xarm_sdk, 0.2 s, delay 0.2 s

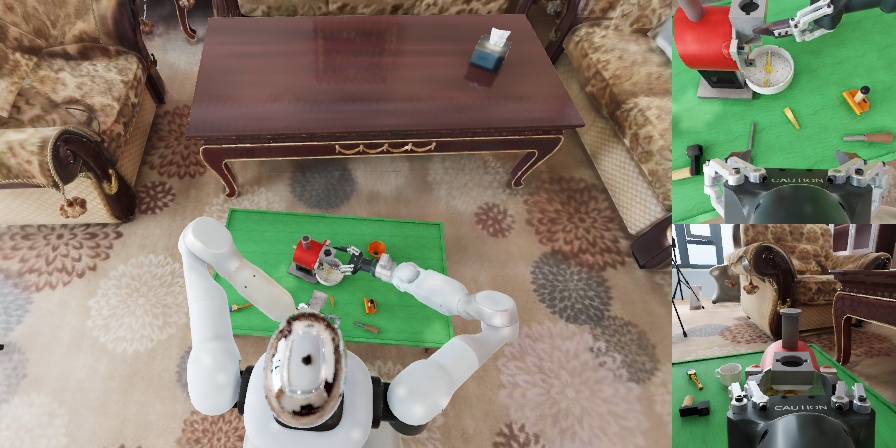R 518 1 388, 31 92 -25, 95 -32 1, 68. L 303 13 377, 42 -11 -90, -28 -96 -1, 101. Camera -85 -34 1651, 51 2 -86, 8 -100 2
right.set_servo_cartesian([518.2, 0.7, 388.0, 178.2, -75.3, 73.2])
right.set_gripper_position(575)
left.set_servo_cartesian([302.5, 13.5, 377.2, -179.1, -25.6, -16.9])
left.set_gripper_position(850)

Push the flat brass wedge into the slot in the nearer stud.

right.set_servo_cartesian([510.2, -20.9, 387.1, 179.0, -74.7, 72.5])
right.set_gripper_position(587)
left.set_servo_cartesian([302.7, 13.4, 377.3, -179.1, -25.6, -16.8])
